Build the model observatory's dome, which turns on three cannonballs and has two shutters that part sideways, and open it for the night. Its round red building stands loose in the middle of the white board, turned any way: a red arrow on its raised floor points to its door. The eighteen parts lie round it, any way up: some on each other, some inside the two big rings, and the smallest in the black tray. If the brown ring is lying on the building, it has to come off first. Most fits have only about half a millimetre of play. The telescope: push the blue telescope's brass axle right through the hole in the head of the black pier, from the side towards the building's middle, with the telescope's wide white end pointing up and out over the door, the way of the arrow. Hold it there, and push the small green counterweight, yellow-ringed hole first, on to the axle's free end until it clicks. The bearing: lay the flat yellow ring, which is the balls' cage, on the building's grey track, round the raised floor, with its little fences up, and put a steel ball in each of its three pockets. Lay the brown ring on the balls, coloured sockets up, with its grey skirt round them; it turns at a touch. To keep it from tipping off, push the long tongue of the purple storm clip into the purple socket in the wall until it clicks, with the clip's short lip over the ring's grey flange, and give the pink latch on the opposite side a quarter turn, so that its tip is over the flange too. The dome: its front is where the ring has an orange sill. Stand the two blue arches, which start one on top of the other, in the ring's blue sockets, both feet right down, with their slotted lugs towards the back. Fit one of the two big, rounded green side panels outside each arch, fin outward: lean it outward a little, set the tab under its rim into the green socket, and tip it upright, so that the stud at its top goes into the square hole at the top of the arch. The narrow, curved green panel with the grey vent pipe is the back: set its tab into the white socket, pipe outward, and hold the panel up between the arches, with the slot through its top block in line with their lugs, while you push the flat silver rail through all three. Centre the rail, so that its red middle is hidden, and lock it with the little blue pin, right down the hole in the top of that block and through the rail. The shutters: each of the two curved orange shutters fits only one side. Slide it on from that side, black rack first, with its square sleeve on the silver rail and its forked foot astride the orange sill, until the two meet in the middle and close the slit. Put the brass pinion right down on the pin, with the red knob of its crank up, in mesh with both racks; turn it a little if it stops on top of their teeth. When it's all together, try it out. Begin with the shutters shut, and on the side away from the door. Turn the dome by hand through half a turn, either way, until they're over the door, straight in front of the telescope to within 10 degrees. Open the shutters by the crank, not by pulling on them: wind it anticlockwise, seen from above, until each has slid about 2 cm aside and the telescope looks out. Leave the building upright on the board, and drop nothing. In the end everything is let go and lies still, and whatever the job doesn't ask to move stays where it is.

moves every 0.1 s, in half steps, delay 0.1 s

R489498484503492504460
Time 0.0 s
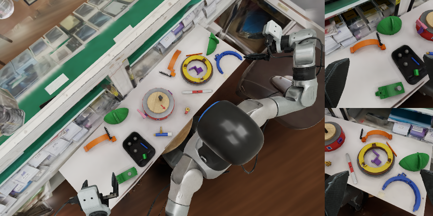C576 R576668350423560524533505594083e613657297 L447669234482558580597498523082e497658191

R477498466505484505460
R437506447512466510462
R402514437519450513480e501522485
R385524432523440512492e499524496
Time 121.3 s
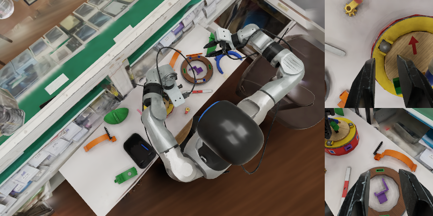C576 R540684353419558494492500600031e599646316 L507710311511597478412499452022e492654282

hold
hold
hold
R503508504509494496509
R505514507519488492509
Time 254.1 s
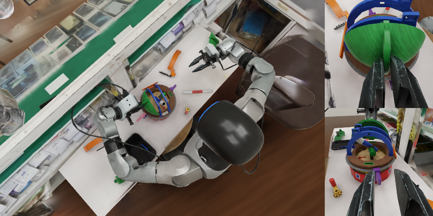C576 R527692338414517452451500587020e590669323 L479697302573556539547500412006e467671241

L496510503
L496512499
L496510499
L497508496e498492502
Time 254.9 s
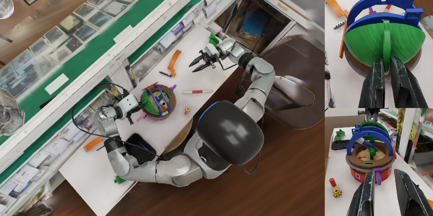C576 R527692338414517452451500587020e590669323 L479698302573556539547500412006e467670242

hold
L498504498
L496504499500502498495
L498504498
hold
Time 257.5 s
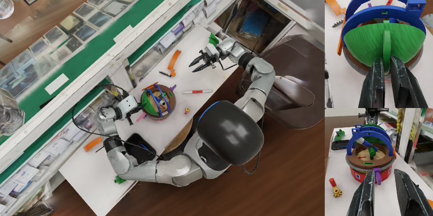C576 R527692338414517452451500587020e590669323 L478701302574555538546501411006e466669243

L499506496
L497504496
L497504496
L497504496
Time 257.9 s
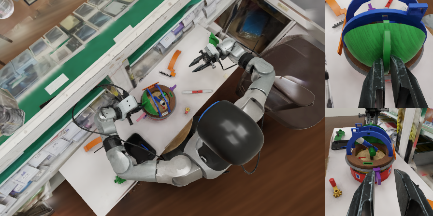C576 R527692338414517452451500587020e590669323 L478701302574555539546501411006e466668243

L497504496
L498504498
L500504498
L500504498
hold
L500504498
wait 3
L502502502493500505495
L505502503488502512495
L507504505487502519495
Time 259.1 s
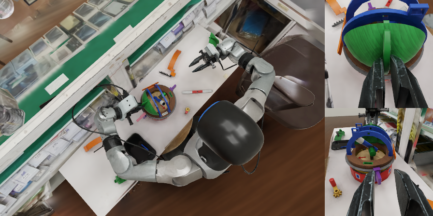C576 R527692338414517452451500587020e590669323 L478701302573557537546499411006e466667243

L509504502488502523495
L509504502488500523495
L509504504488500523495
L507504503492500514495
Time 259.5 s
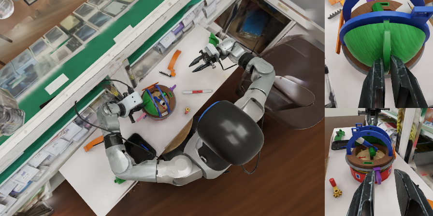C576 R527692338414517452451500587020e590669323 L479701303566568532545499411006e465663244

L504504501495500507495
hold
hold
hold
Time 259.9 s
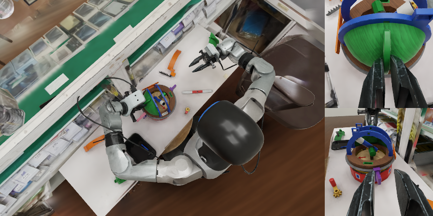C576 R527692338414517452451500587020e590669323 L480701303562572531545499411006e465662244

hold
hold
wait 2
L500502500500500500514
L500502500500500500509
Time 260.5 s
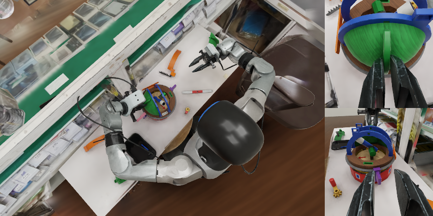C576 R527692338414517452451500587020e590669323 L480701303562572531546499411007e465662244

L502496502504502497505
L503486507508504498500
L496480503506502499500
L489476498
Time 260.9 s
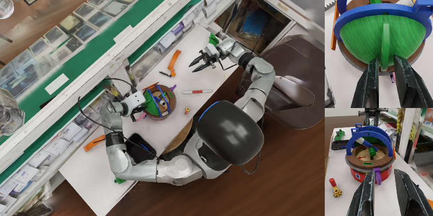C576 R527692338414517452451500587020e590669323 L480703302562573529545498411015e465662244

L478466492
L468456490
L476466492
L487480498
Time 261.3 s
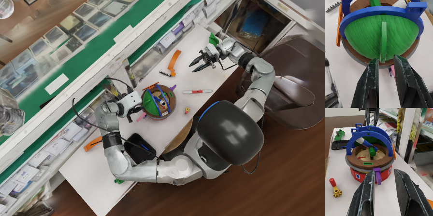C576 R527692338414517452451500587020e590669323 L477698301562572529545498411015e465661243

L496490501
L496492503
L496492503
L496492503
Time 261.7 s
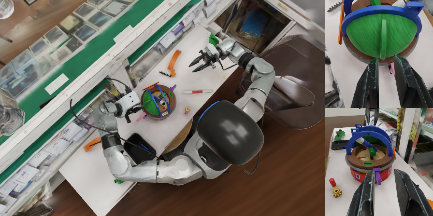C576 R527692338414517452451500587020e590669323 L476697300562572529545498411015e465660243

L498492502
L500496500
hold
hold
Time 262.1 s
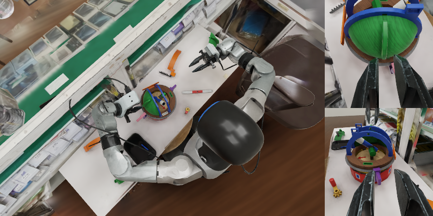C576 R527692338414517452451500587020e590669323 L475696301562572530545499411015e465660243

hold
hold
R515508515499510494509
R531514533499518486509
R548526560499536476505
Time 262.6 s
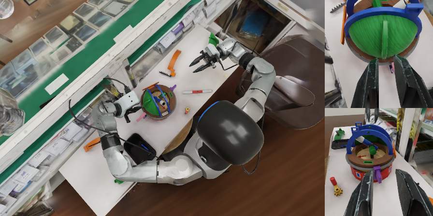C576 R528693338414519453452501588026e590668323 L475696301562572530545499411015e465660243

R558536579500548467500
R563544586501558465500
R566544587501560465500
R570544588502562469500
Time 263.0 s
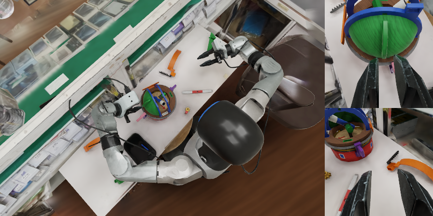C576 R538699351410537479480508598028e594664321 L475696301562572530545499411015e465660243

R572542590503564471500
R579538593503566475500
R584532596502566477500
R582526590501562482500
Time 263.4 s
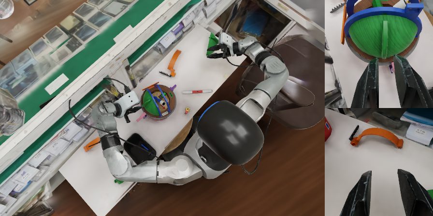C576 R550707366415552513519506598028e596661320 L475696301562572531545499411015e465660243

R579522581501556484500
R567516564500546488500
R559512554498540490500
R547510542498530492500
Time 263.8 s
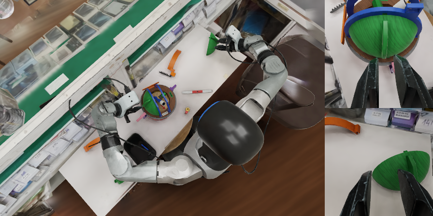C576 R562710380428558538548503588028e596662320 L475696301562572531545499411015e465660243

R537510532498524492500
R526508519499514494500
R518508509499506494500e500510498
R513506504
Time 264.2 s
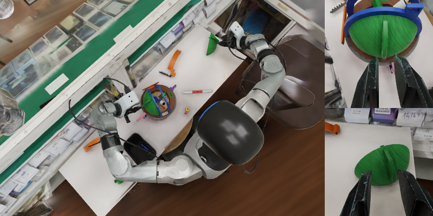C576 R566711385434560546558502581028e595663321 L475696301562572530545499411015e465660243

R510502500
R509500502
R508502500
R506502501
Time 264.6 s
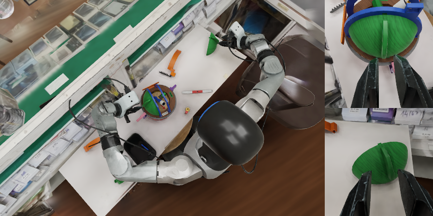C576 R567711385435560546559502581028e595664321 L475696300562572530545499411015e465660243

R504502501
hold
hold
hold
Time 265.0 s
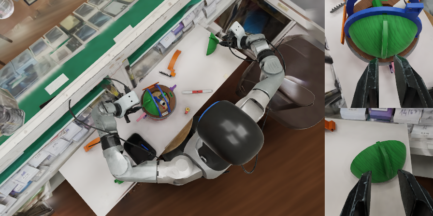C576 R568711385436561546559501581028e594664321 L475696300562572530545499411015e465660243

hold
R490504510
R483508518
R485512519
R494518511
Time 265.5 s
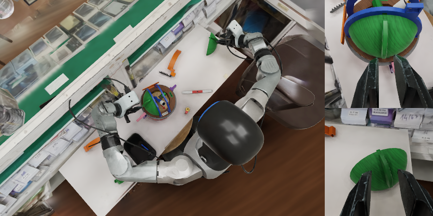C576 R565711387435560546559501581028e592666322 L475696300562572530545499411015e465660243

R497518507
R497516505
R496510503
R496508503
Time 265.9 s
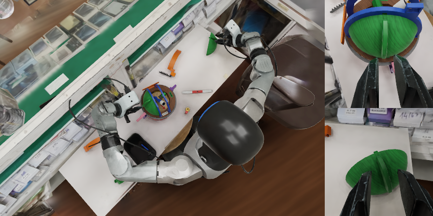C576 R563713389436561546559501581028e588668324 L475696300562572530545499411015e465660243

R494508501
R491508504
R491510504
R493508503
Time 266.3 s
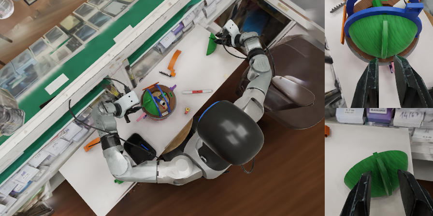C576 R562714390436561546559501580028e586669325 L475696300562572530545499411015e465660243

R498506500
hold
R497504496
R497504496
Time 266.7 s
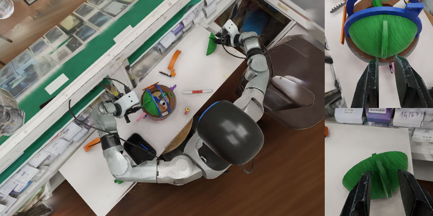C576 R562715390436561547560501580028e585670325 L475696300562572530545499411015e465660243

R497502496
R498502498
hold
hold
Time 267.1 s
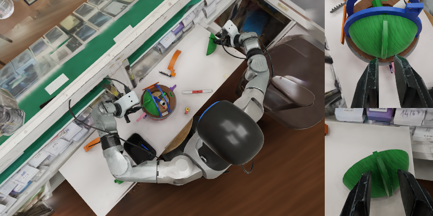C576 R562715390436561546559501581028e585670325 L475696300562572530545499411015e465660243

hold
R498500500498502500471
R498500500498502500471
R500500500498502500485
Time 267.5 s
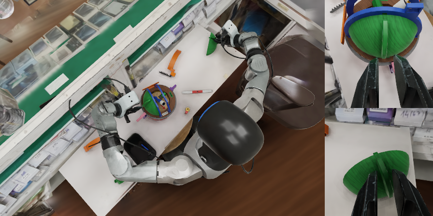C576 R562715390436562546559501581010e585670325 L475696300562572530545499411015e465660243

R502498500500500500494
R502498500500500500495
R502498502500500500495
hold
hold
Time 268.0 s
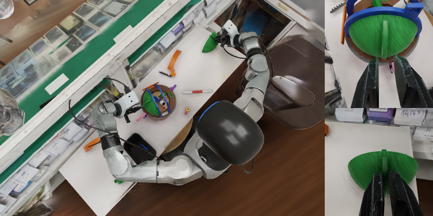C576 R562715390436562546559502580006e585670325 L475696300562572530545499411015e465660243

hold
hold
hold
hold
R498486500
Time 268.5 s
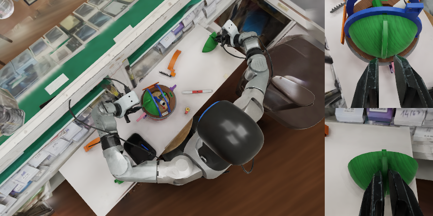C576 R562715390436562546559502580006e585669326 L475696300562572530545499411015e465660243

R498470500
R498458498
R494454499
R494470499
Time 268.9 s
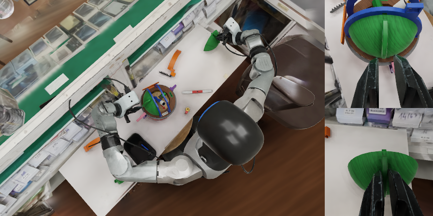C576 R563711390437563546559501581006e588666325 L475696300562572530545499411015e465660243

R494486501
R496494503
R498494502
R498496500
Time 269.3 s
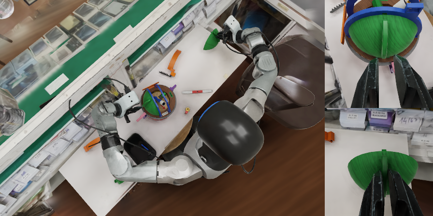C576 R562708390436562545559502581006e589664325 L475696300562572530545499411015e465660243

R500494502
R501494504
R502496502
hold
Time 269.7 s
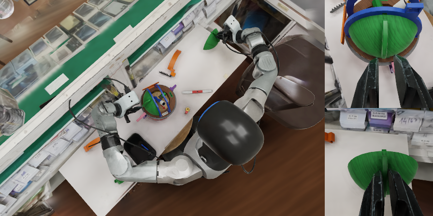C576 R562708390436562545559502581006e589664324 L475696300562572530545499411015e465660243

hold
hold
hold
R485488485498492500495 L490492490507494495500
R470478469496486503495 L482484481517488491500
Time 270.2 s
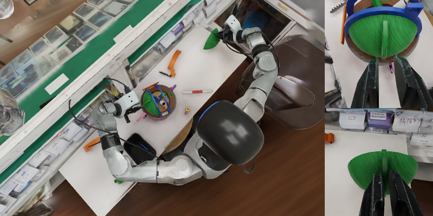C576 R562708390436562546559502581006e590663324 L475696300562572531546499411015e465660241

R437478439491470506495 L480480469531478482500
R412482415488458510495 L485480464540472476500
R402484401488452512495 L490480459546468473500
R401484397490452514495 L494474458548466473500
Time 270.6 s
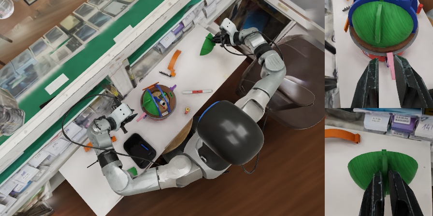C576 R553704379428563531544507589006e594659322 L470696292563559551560504420015e466661229

R403482396493452516495 L495474450545462471500
R407478396495452515495 L493474444543458469500
R411476395499452516495 L493474442535460471500
R415474394501452516495e502512498 L491474443528462474500
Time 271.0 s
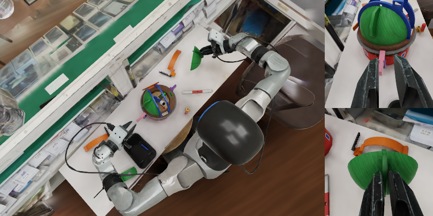C576 R537702361418557505516514598006e595656321 L469695281555534576579507440015e471660215

R418472393503452518495e500520500 L492482447519466480500
R418468393504454520495 L494488448513468483500
R420464391506454523495 L497492462508476488500
R422464389507456525495 L498496470504480489500
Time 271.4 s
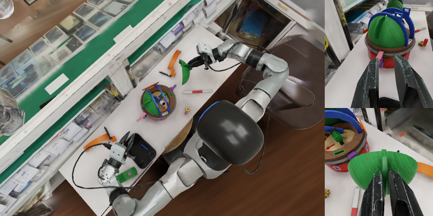C576 R523697343414549482488514598006e595659321 L468692272542520589590502457015e475656210

R433468397509460525495 L499500482501488494500
R441470405509464525495 L500504488499494496500
R452480420508470521495 L498506492
R458486429506474521495 L500508492
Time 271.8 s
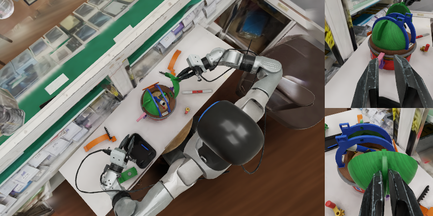C576 R511692326415538464464507593006e592663323 L468691270537516592593501463015e476654209

R470500449505482515495 L501510494
R479508465504488511495 L503510493
R488506480503494507495 L501508494
R493500487503496506495e495518497 L501506496
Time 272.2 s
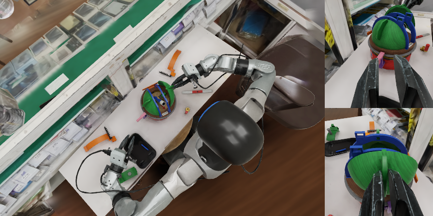C576 R507693318416533457455502590006e590668323 L468692269536516592593500463015e476654209

R495496493
R495494493
R497492493
R497492493
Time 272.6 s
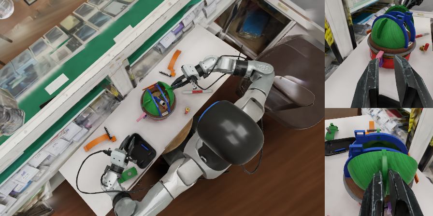C576 R507693318415533458456501590006e589669323 L468692269536517592593499463015e476654209

R497494493
R497498496
hold
hold
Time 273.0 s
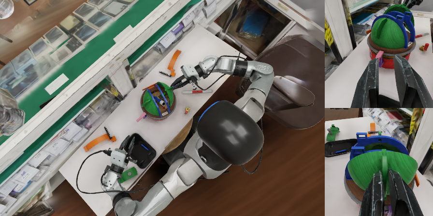C576 R506693317415532457455500589006e589670323 L468692269536517592593499463015e476654209

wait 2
R504502497
R506504497
R507506497
R506508499
R504510499
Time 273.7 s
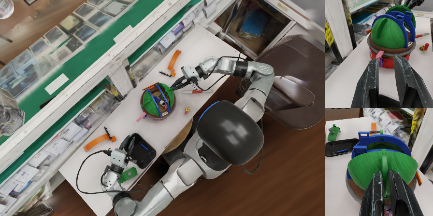C576 R507693317416531457454500589006e590670323 L468692269536517592593499463015e476654209

R502506500
R500506500
R502506502
R502504502
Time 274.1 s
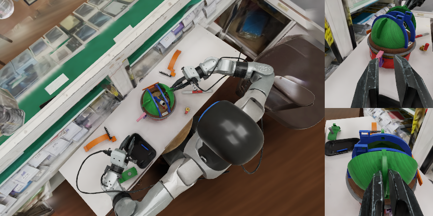C576 R507694316416531457454499589006e590671322 L468692269536517592593499463014e476654209

R502504502
R502504502
R500504502
hold
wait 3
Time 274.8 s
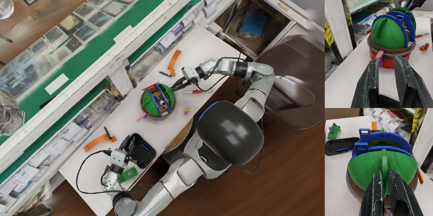C576 R507694317416532457454500589006e590671322 L468692269536517592593499463014e476654209

R500500502
R500502502
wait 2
R500502498
R500502498
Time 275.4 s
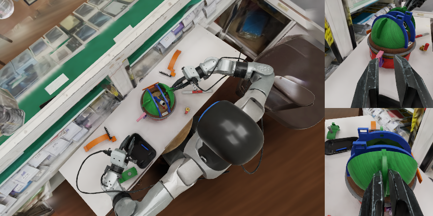C576 R507695317415532457455500589006e590671322 L468692269536517592593499463014e476654209

R500504500
R500504500
R500506500
R500506498
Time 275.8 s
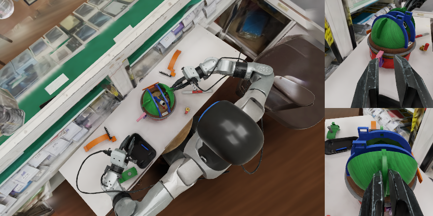C576 R507695317415532457454500589006e590671322 L468692269536517592593499463014e476654209

R500506500
R502506500
R502506500
R502506500
